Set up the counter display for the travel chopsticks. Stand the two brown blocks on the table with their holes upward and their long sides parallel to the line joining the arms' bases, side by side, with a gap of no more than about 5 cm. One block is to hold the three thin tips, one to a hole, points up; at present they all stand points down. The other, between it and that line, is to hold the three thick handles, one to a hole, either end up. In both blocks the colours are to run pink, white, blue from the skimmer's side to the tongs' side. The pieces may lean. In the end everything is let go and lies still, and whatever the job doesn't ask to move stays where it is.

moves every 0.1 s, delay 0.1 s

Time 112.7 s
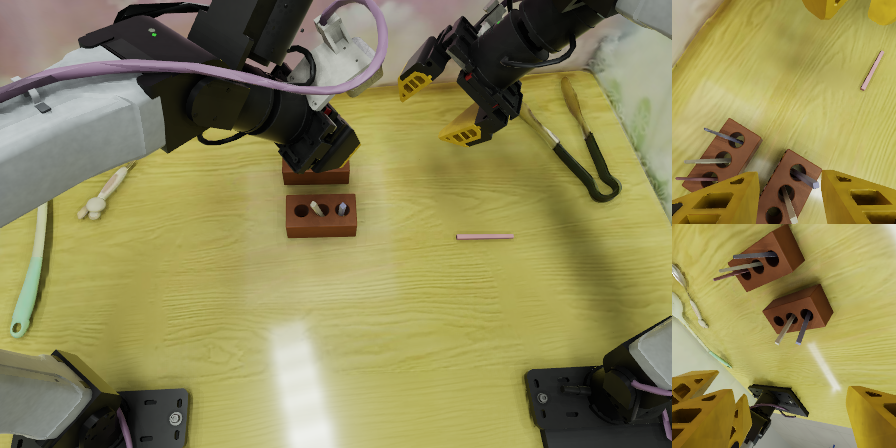C564 R533607340447585505577551461059 L508615333558575531552496414032

R574468500537484479500 L571531486509527493500
R576478493532484473500 L568536485508525493500
R578485488528484470500 L566537485508524493500
R575491483522484468500 L563538485508523493500
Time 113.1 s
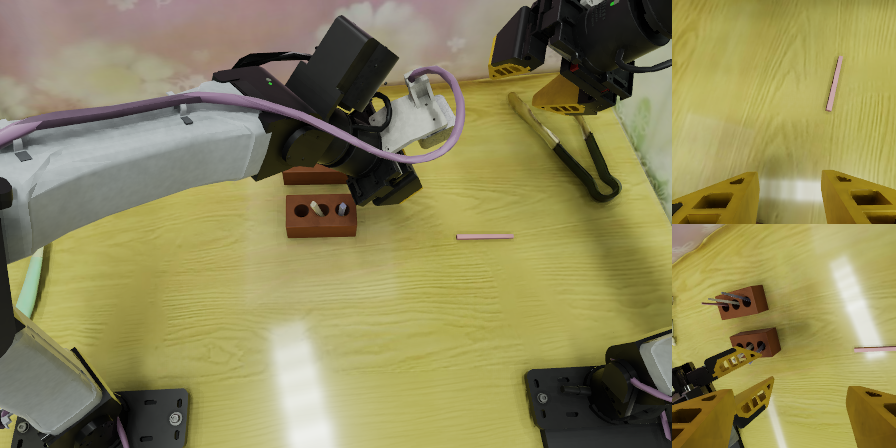C564 R556597339463588529590542487059 L529629328565573519529499404032

R571494481518484467500 L561538486508522493500
R554497484513488474500 L553531489507518493500
R539498488509493482500 L544525491505515493500
R522499494506495489500 L529514493503510494500
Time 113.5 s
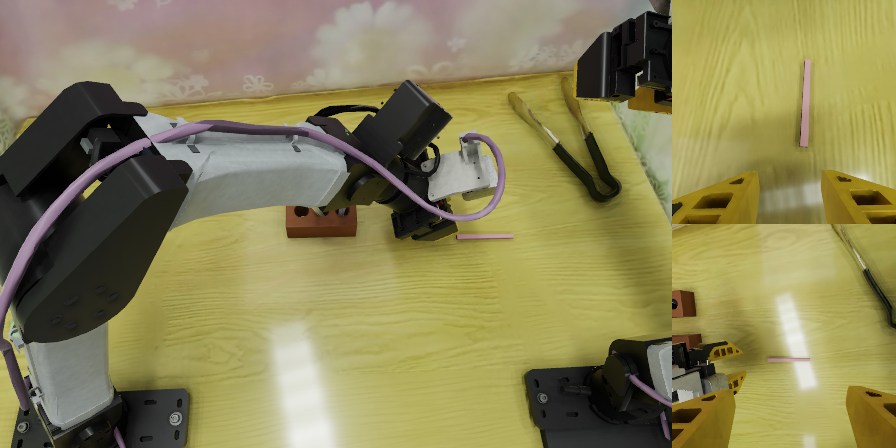C564 R574595334482591538598519500059 L543646324568573509512502401032

R511499499505497494500 L519505495502507495500
R504499501504497497500 L512498496501505496500
R502498502504498498500 L510496496501504496500
R502498502504499499500 L509496496501504497500
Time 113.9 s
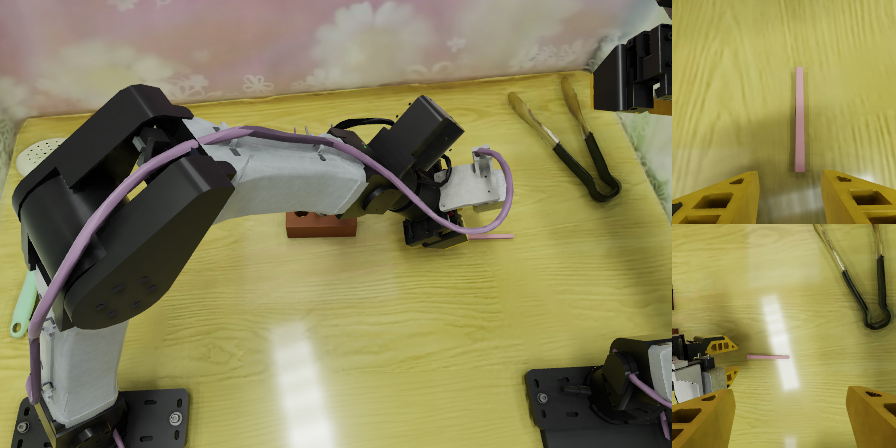C564 R576595333485591538599515503059 L546647325569572509509503400032

R502498502504500499500 L507499495500503497500
R501497502504500500500 L507499494500503498500
R501496503504500500500 L506500494500503498500
R500497504503500500500 L505500495500503498500
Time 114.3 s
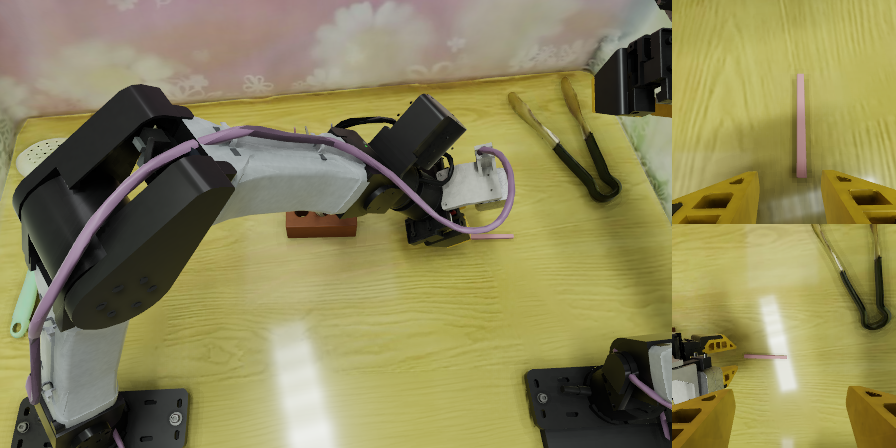C564 R577595333485591540599514504059 L547647324570571508508504400032

R500499503 L504500497
hold
hold
hold
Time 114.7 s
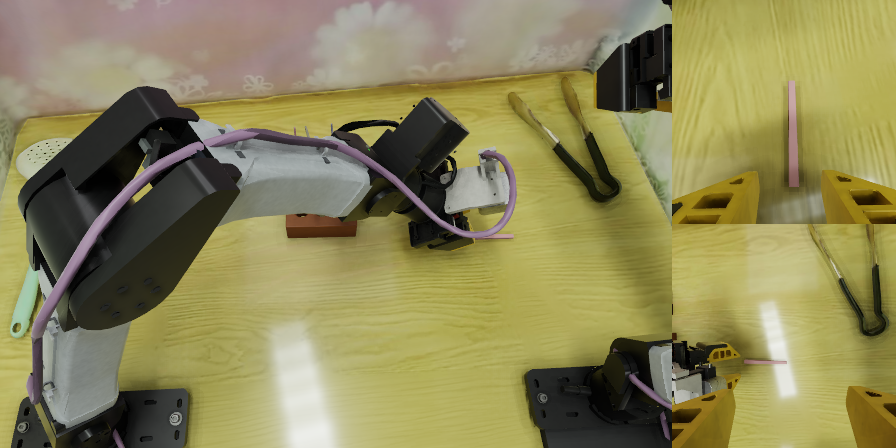C564 R577594333486590541599514504059 L548647323571570507506504400032

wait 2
L500503500
L501506500499500501500
L504513499498501502500
L507519499498501503500
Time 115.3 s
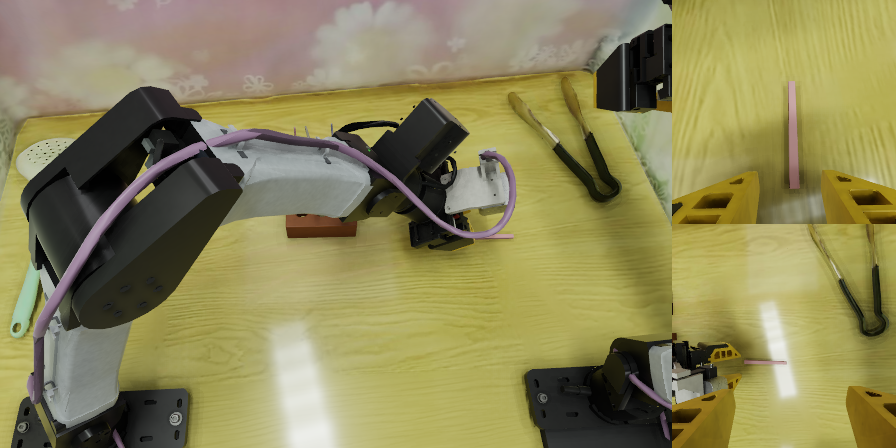C564 R577594334486590541599514504059 L549648324571570506506503400032

L507522498497501503500
L505523498497501504500
L502518499498500503500
L501513500498500502500
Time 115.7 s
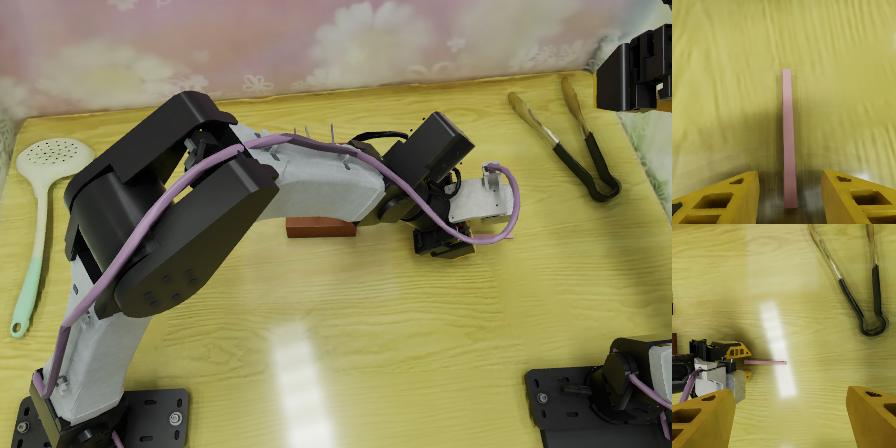C564 R577594334486590541599514504059 L551656323568573503504500400032

L500507500
L500504501
L499504500
L499503500
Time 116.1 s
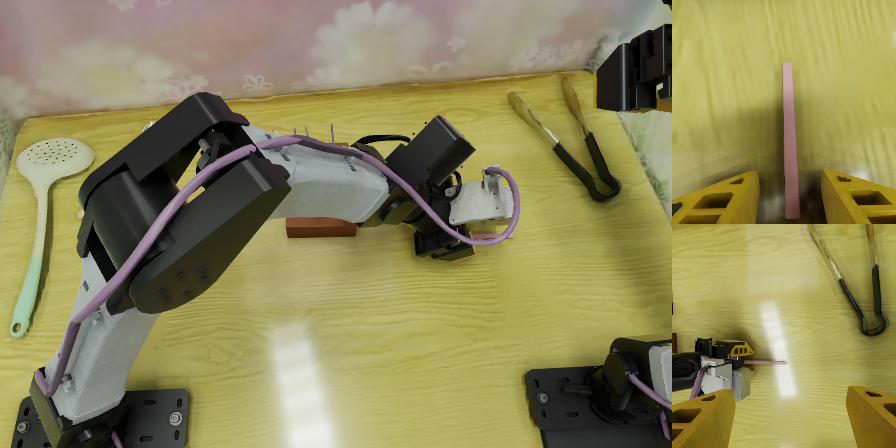C564 R577594334486590541599514504059 L551657323568573503504500400032

L498504499
L498504500
L498503499
L498503499
L498503499499500502468
L498503499499499502468
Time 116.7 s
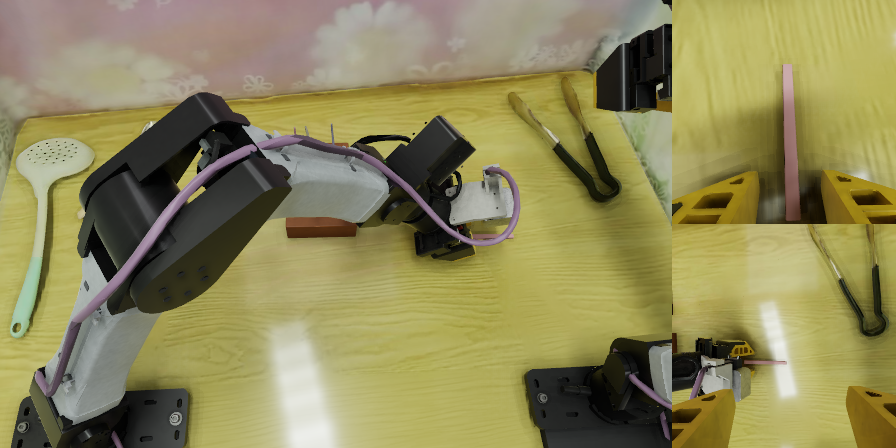C564 R577595334486590541599514504059 L551657323569573503504500400013

L497504499499499502487
L497503499499499502495
L497503499499500502495
L497503499500500502495
L497498499
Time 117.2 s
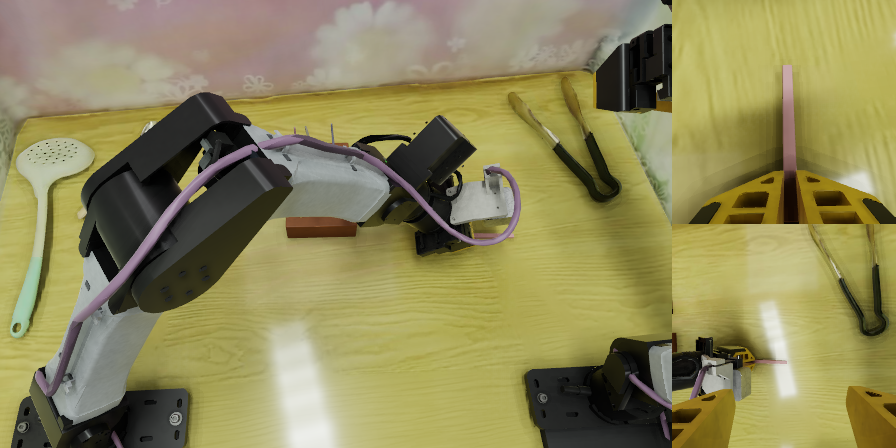C564 R577595333486590541599514504059 L551657323568573503504500400006

L497493499501500500495
L495481500500498499495
L493469500500497497495
L482461503493490499495
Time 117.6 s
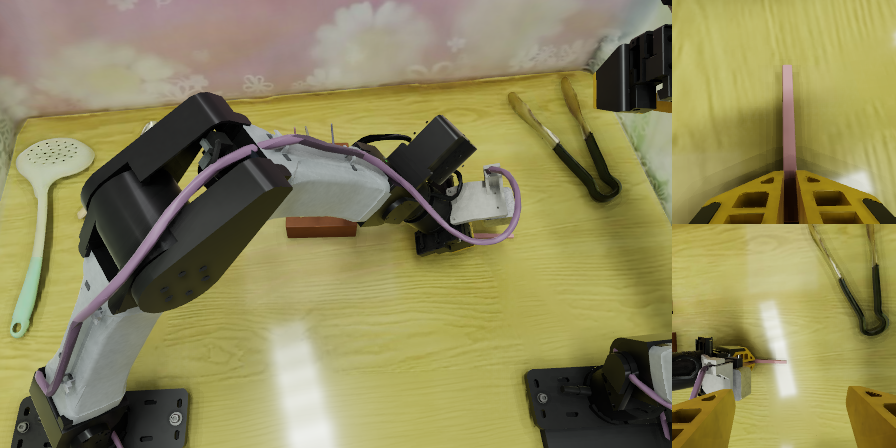C564 R577595333486590541599514504059 L551657323568574502504499400006

L473453508486484500495
L464452513477476502495
L454457517470470504495
L450461514467468505495
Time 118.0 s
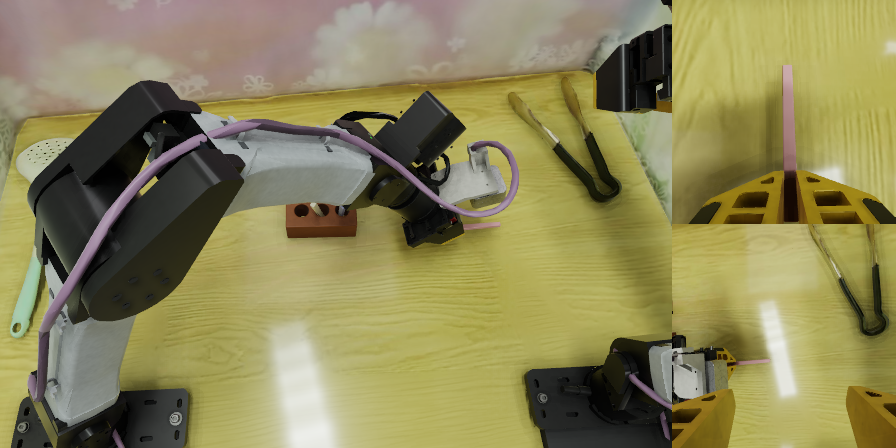C564 R577595333486590541599514504059 L540648325563578501524482405006

L452461510466467505495
L454460505467468504495
L456458502467468504495
L456459499467467504495
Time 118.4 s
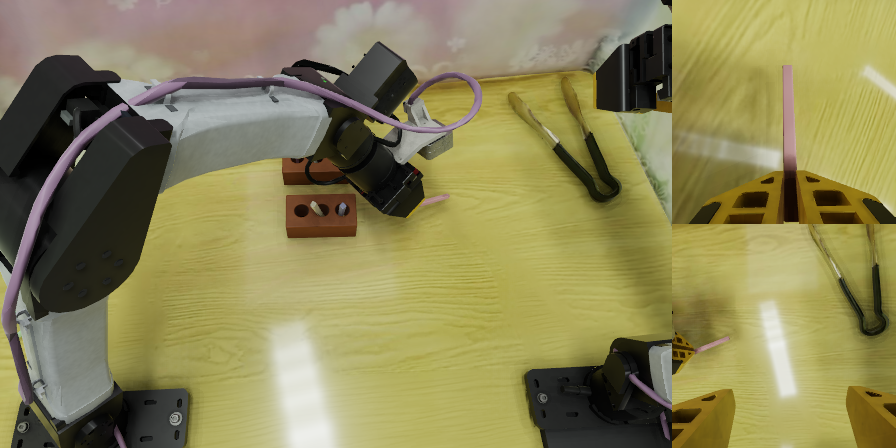C564 R577595333486590541599514504059 L524642328556583494556457429006

L456460496467467504495
L456462492467467505495
L457462490468467505495
L459462488468467505495
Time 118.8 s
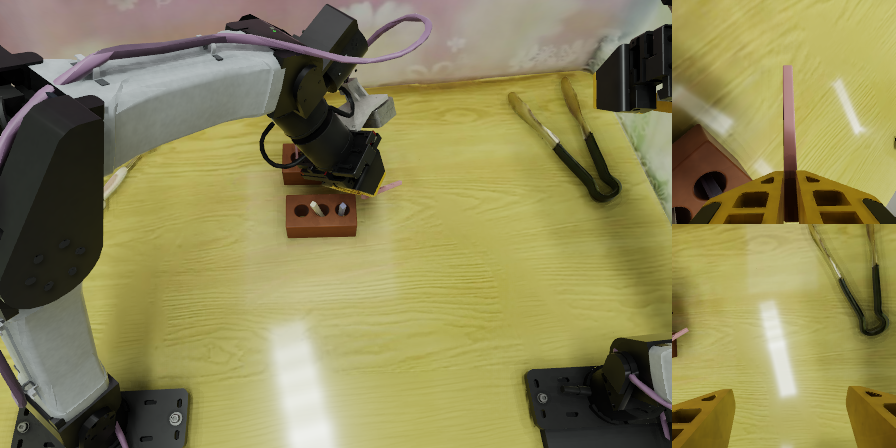C564 R577595333486590541599514504059 L510635327552584485578446469006

L460462486468467506495
L462462484468467506495
L463462482467467506495
L465463480467467507495
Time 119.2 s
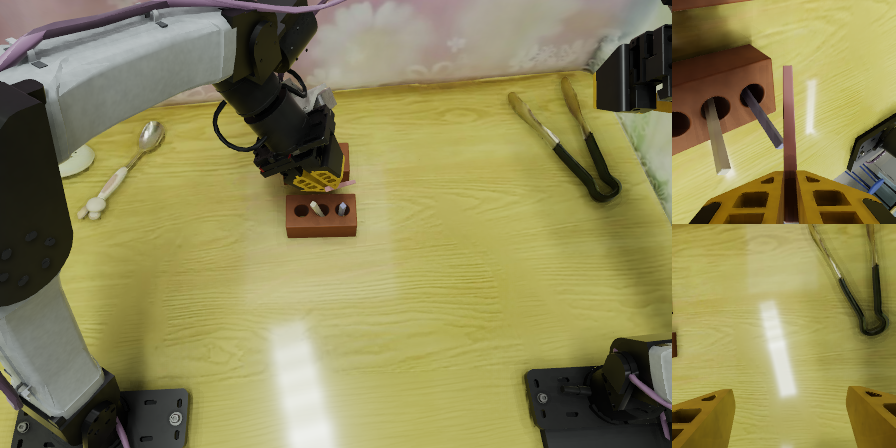C564 R577595333486590541599514504059 L498628324551583476586451514006

L467463480467468507495
L474471483472473506495
L479479487476478505495
L488493493482486504495
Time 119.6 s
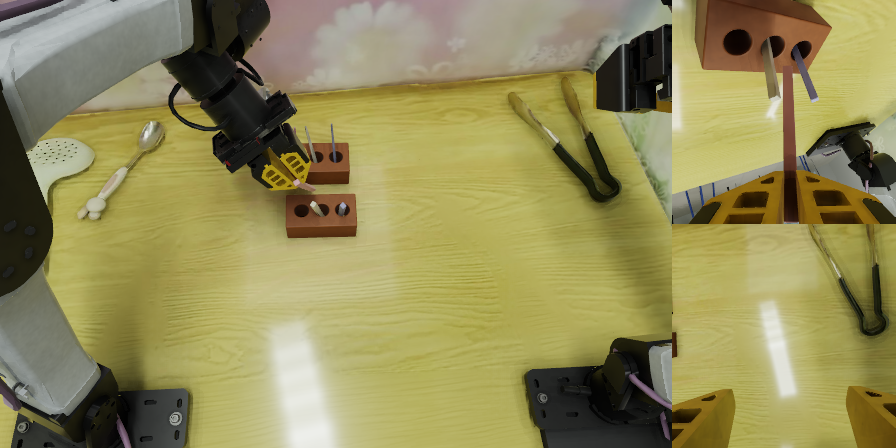C564 R577595333486590541599514504059 L489623321552579467580467549006

L495504499487492502495
L500511502490496502495
L500513501491497501495
L500504501495497500495
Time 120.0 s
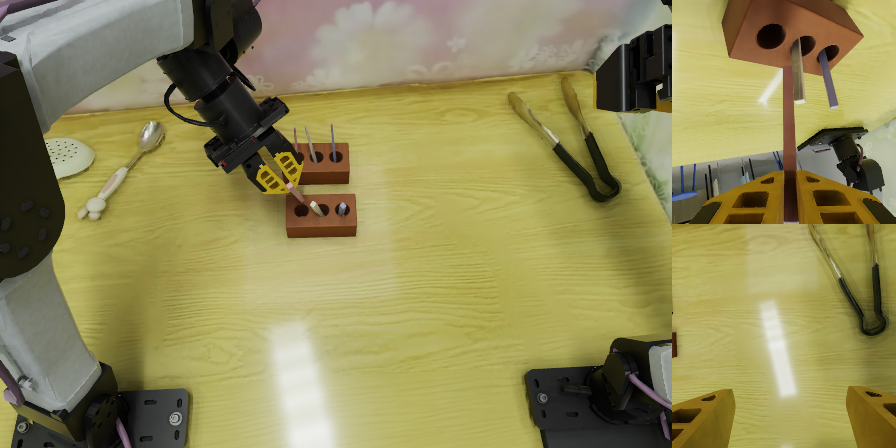C564 R577595333486590541599514504059 L489627322551577461579477557006

L500496500498498499495
L500492500
L500492500
L500492500
L499492500
L499493500
